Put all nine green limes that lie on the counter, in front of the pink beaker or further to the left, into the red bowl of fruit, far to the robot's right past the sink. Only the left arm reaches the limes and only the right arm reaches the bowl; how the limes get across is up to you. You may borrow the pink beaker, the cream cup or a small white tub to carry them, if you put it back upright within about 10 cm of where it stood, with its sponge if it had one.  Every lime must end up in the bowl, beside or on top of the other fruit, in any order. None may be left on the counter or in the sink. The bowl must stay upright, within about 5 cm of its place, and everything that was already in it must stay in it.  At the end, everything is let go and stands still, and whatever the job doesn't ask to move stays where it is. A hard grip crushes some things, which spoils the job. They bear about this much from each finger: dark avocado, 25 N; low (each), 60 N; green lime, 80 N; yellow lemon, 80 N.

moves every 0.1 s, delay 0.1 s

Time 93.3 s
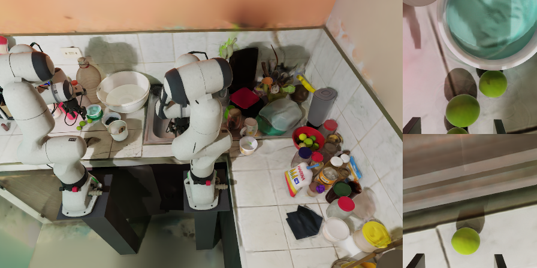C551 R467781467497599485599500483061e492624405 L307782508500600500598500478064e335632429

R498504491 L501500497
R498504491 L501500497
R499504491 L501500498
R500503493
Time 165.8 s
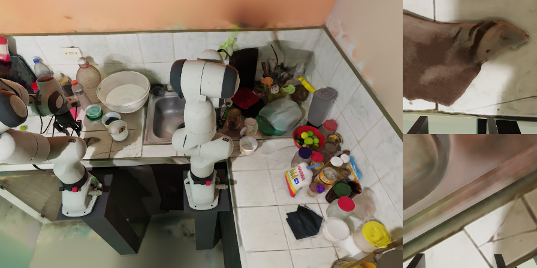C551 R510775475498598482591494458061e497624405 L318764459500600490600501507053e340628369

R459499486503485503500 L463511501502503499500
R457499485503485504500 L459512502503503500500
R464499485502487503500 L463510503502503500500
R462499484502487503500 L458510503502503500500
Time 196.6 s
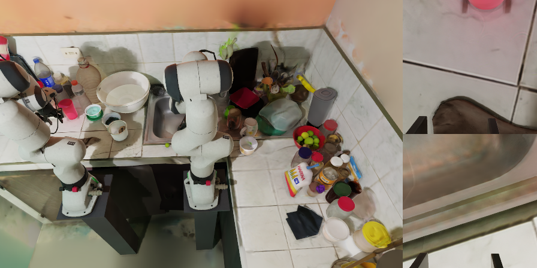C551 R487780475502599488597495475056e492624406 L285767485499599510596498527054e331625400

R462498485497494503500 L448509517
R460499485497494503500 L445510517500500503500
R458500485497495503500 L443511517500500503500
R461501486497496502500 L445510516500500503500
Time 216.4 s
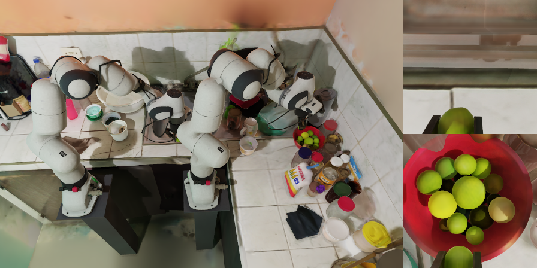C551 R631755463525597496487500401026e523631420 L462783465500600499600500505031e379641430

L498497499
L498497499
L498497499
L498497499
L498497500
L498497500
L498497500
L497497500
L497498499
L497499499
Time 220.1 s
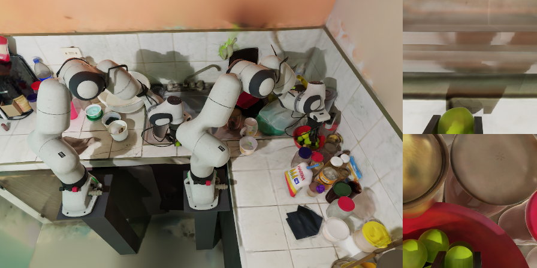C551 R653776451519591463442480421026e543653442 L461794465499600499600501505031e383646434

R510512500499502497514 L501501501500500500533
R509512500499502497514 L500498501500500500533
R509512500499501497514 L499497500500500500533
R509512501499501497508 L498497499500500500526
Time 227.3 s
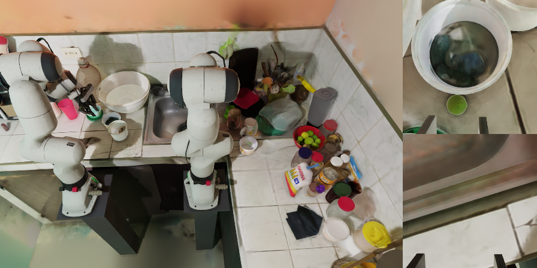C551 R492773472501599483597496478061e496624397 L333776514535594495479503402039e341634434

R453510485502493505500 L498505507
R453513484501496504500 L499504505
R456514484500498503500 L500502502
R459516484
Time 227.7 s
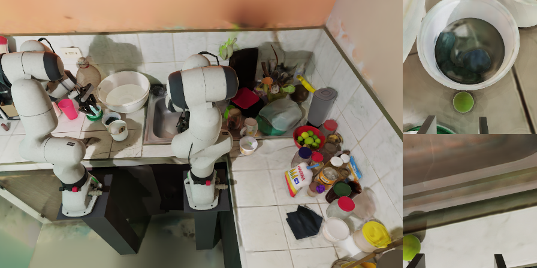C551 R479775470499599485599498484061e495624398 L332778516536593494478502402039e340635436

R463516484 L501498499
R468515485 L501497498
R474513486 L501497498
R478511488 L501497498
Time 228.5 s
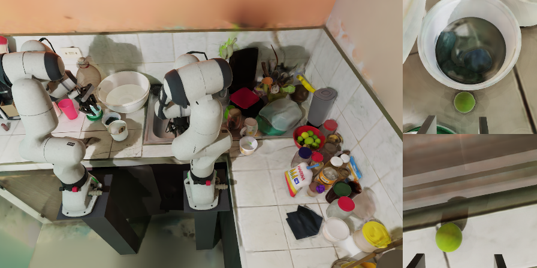C551 R466780467500599485599498485061e492624404 L332778516536593494478502403039e340635437

R485506492 L501497498
R485506492 L500498498
R488505493 L500499497
R490504494 L500500497
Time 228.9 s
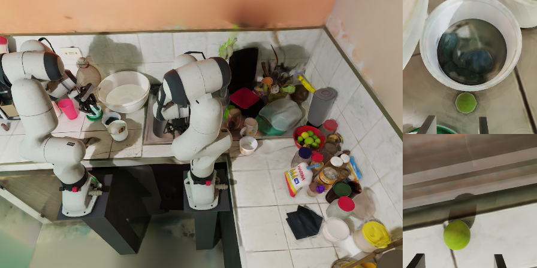C551 R464781466500599485599498485061e492624405 L333777516536593495478503403039e340635436

R492503495499502502500 L499501497
R493503495499502502500
R495502496
R497502497
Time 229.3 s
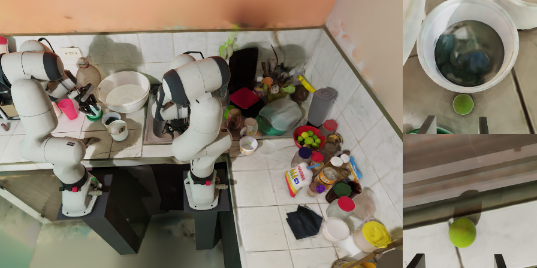C551 R462782465498599485599499483061e491624405 L333777515536593494478503402039e340635436

R499501498
hold
hold
hold
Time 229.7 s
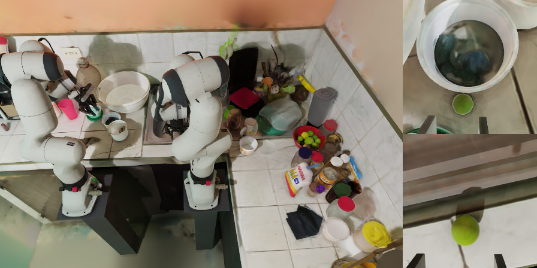C551 R462782464498599484599499483061e491624406 L333777515536593494478503402039e340635436

R501502500 L500503500
R502504500 L501506499501499501500
R502506500 L502508498
R502506499 L503509498
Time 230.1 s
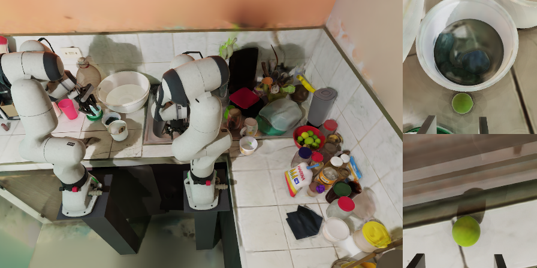C551 R462782465498599485599500484061e490624406 L332778515536593495479503402039e340635436

R502507499 L505509499
R502507500 L507510501
R502507500 L507512502
R502506500 L506511502
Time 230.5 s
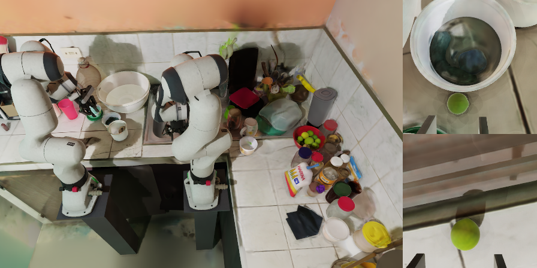C551 R462784465498599485599500484061e490625409 L333779514535593495480503402039e341635436

R502506500 L506513503
R501506500 L505515503
R501507501 L505517503
R501506501 L504517503
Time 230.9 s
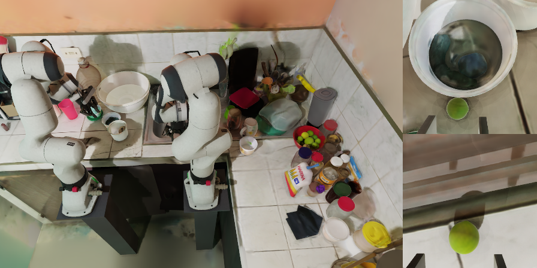C551 R462786465498599485599500484061e489625411 L334780514536593496480503402039e341635436

R501507501 L504518503
R501507501 L504518504
R501507502 L504517504
R501508502 L505518504
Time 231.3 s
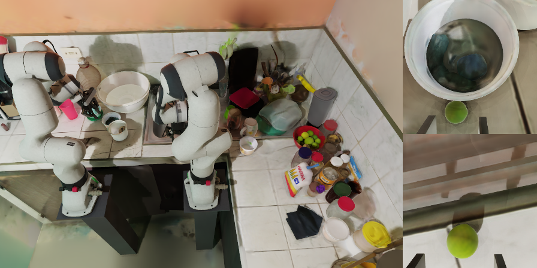C551 R462788464498599485599500484061e488625414 L335783513536593496480503402039e341636438

R500508502 L505518505
R500508502 L504517505
R500508503 L504518505
R500508503 L504518505
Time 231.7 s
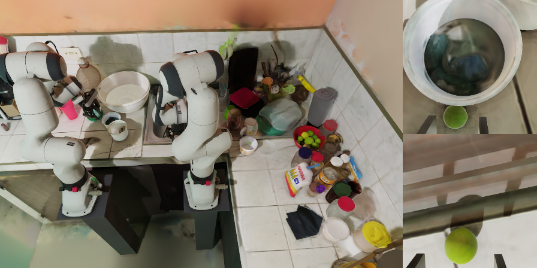C551 R462790464498599485599500484061e487626417 L336785513535593496480503402039e342637439

R500507503 L504517506
R500507503 L504517506
R500507503 L504518506e496509513
R501506502 L503516506e495509513
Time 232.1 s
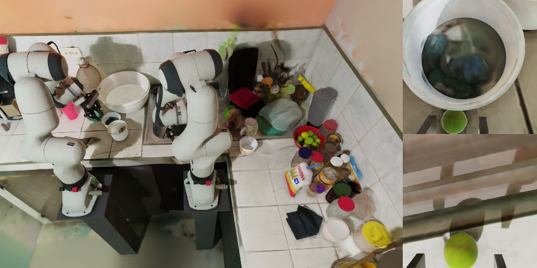C551 R462792465498599485599500484061e486627420 L337788513535593496480503402039e342638440

R501506502 L503517506
R501506502 L502517505
R501505503 L502515505
R501505503 L503516506
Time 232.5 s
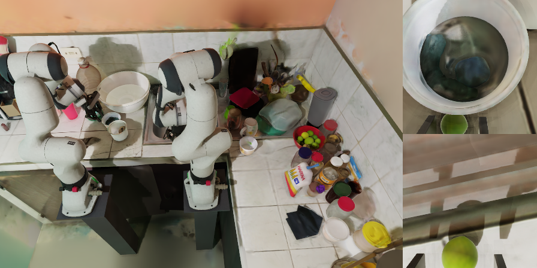C551 R463794465498599485599500484061e486627422 L338790513535593496480503402039e341639442

R501504503 L504516506
R501504503 L504516506
R501503502 L503516506
R501502502 L502515506
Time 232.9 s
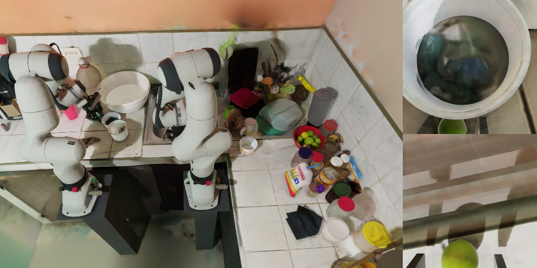C551 R462795465498599485599500484061e485628424 L339791513535594495480503402039e341639443

R501501502 L502514507
R501500503500500500484 L502512507e494508510
R501500503500500500484 L502511507e494507509
R501500502500500500484 L501510507
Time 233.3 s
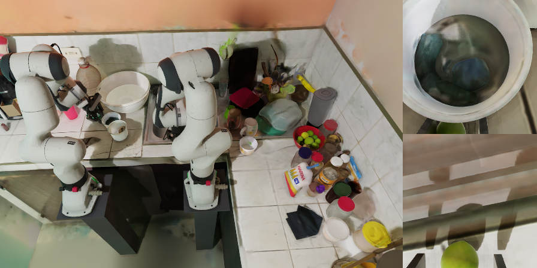C551 R462795465498599485599500484046e485628425 L339792513535593496480503402039e341640443

L500510506
L500510505
L500509505
L500507505
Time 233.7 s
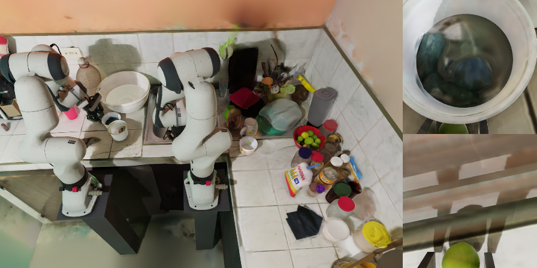C551 R462795465498599485599500484045e485628425 L339794514536593496480503402039e340641444

L499504503
L499501502
hold
L500497499
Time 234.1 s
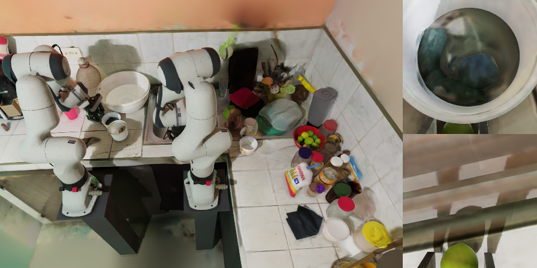C551 R463795465498599485599500483045e485628425 L339796515535593495479503402039e340642446

L501497498
L501498498
L501498498
L501498498
L500498498
L500498498
L500498498
L500498498
L500498498
L500498498
L500498498
L500498498
L500498498
L500499498
hold
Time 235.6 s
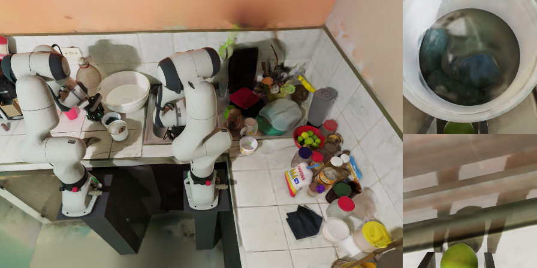C551 R463795465498599485599500484045e485628425 L339795515535593496479504402039e339642446

hold
hold
hold
hold
R500500500500500500460 L500500500500500500461
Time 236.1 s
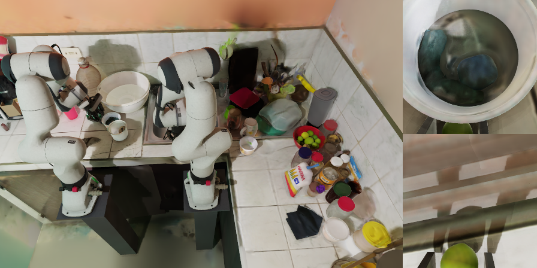C551 R463795465498599485599500484045e485628425 L339795515536593496479503402039e339642446

R500500500500500500460 L500500500500500500461
R503489501500500500460 L499498500500500500462
R505478502500500500469 L499496500500500500476
R516468506500501500469 L498494500500500500478
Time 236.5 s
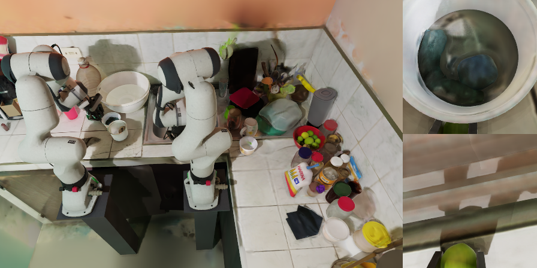C551 R463795465498599484599499485031e486628423 L339795515536593496479504402023e339642445

R526460510501501501469 L497491500500500500478
R533455512 L496490499500500500478
R543450513 L492480498
R551447512 L488471497
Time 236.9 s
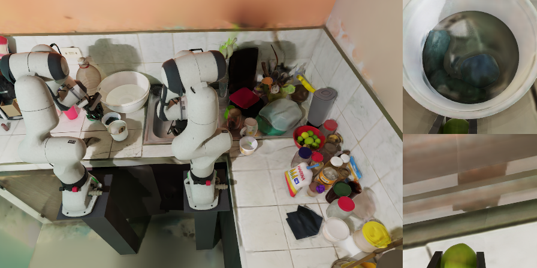C551 R472786470498598482599499484031e491625415 L338792515536593496478504402023e339640443

R557445510 L488454491
R560444509503500501490 L489440486
R557446507503502500490 L502440476499497501490
R554448506503504500490 L514445468499497501490
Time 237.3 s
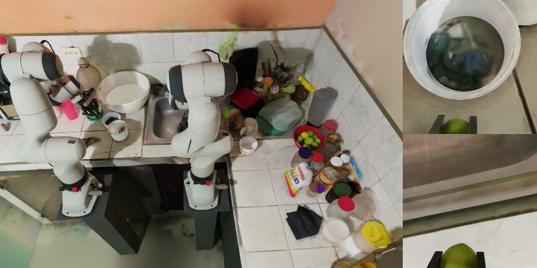C551 R491773473498598482599499483031e496624400 L334779513536593496477504403023e339634434

R544456504503505500490 L524460465499497501490
R536463503503506500490 L529472467499497501490
R531470501502508499490 L532481472
R528473501502509499490 L533487476
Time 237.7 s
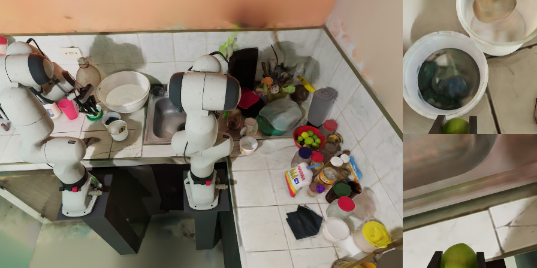C551 R506763475498598483597498476031e497625390 L341768503536593496477504403023e339628419

R529476500502510499490 L535490481499496502490
R529477500502511499490 L535492485499494503490
R530478500502512498490 L536493488498491505490
R530479500502513498490 L536494489498489506490
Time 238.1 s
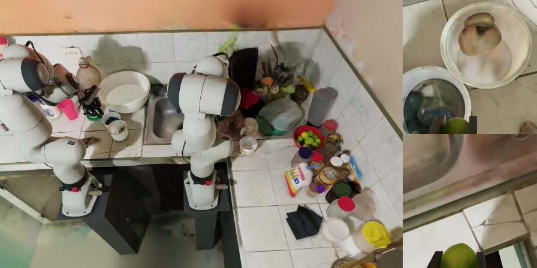C551 R516758475497598483594497467031e496625388 L351765497536593495480502402023e341626410

R530481499502514497490 L537495491497486507490
R530482499501515497490 L537496492497485507490
R530485499501516497490 L537497493497483508490
R531487499501516497490 L537498494498483508490
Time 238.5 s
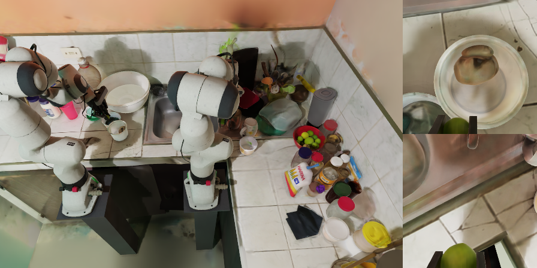C551 R528755474498599483589494454031e496625388 L362765493531595494492497400023e343625405

R531490499501517497490 L537499494498481508490
R532493499500517498490 L537499494498481508490
R532495500500517497490 L537499494498480508490
R533498501499517497490 L538498495498479508490
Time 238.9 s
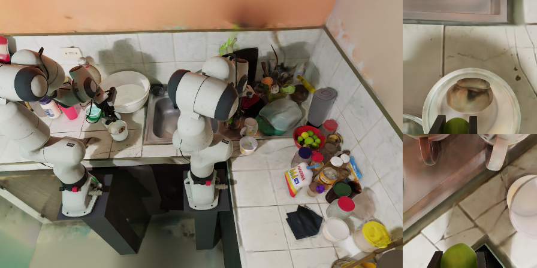C551 R539752472498599485580493441031e496625389 L373765489524597495510493401023e346624402

R534500502499518496490 L538498495498478508490
R534501503500518496490 L539498495499477508490
R535502504501518495490 L539498495499477508490
R536502505502518494490 L540498495500476508490
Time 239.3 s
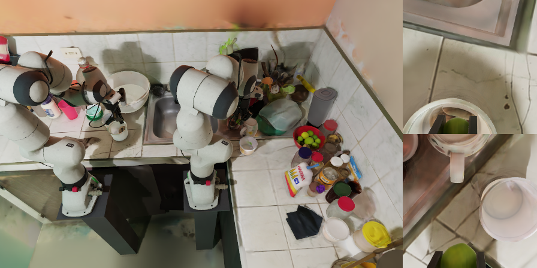C551 R550752470498599485568490428031e497625391 L384766486516599496531491406023e349624400

R536503505502518493490 L540498496500476507490
R536502505502518493490 L541497497500476507490
R536502505503517493490 L543497498500476506490
R536502505503517493490 L545497499500475505490
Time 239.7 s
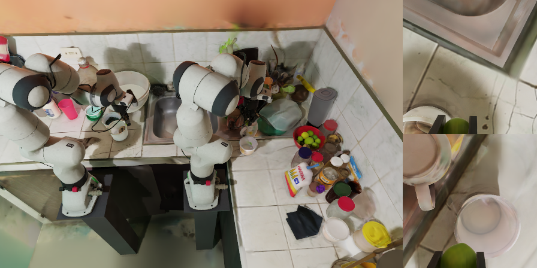C551 R562753469502599486554487417031e498624395 L393766482508600498553494415023e351624399

R536502505504517493490 L547499499500475504490
R536502505504518493490 L548501498499475504490
R537502505504517492490 L550503497499475504490
R537502505504517492490 L551504497498476503490
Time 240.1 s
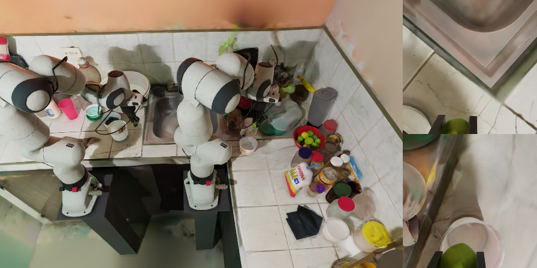C551 R573753467506599488539486409031e500624398 L403765480502600501572500431023e354625399

R537502506505517492490 L553505496498476501490
R537502506505516493490 L553505496498476500490
R538502506505516493490 L553506496498476499490
R538502506505516493490 L553507495498477499490
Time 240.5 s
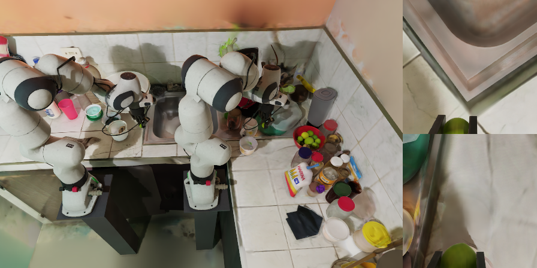C551 R584754465511599490523488403031e503624401 L414766477499600502586502449023e356625403

R538502506505515493490 L553508494497478499490
R538502507505514493490 L554509494497478498490
R539501507505514493490 L554510494497478498490
R539501507505513493490 L554511493498479498490
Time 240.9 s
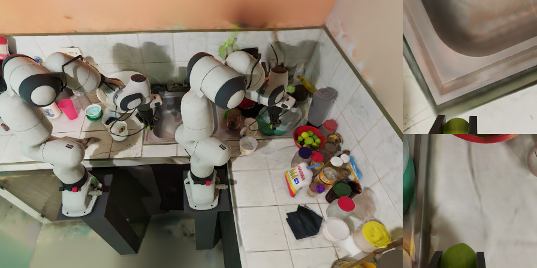C551 R596754463516598492509490401031e507625405 L425767475499600502595502469023e359627409

R539501508505513494490 L554513493498480498490
R539501508505512494490 L554514492498481498490
R540502509505512494490 L554515493498482498490
R540502510506511494490 L554517493497483498490
